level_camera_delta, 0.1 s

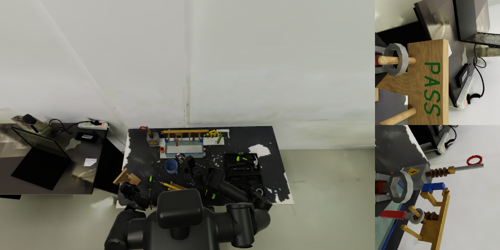R -58 1090 345, -60 36 71, 78 6 62, 19. L -411 1189 179, -71 50 50, 58 0 82, 19. Camera 1300, 0 89 47, 100 0 0

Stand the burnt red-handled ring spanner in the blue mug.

R478502481501477492481 L500500500500500500481
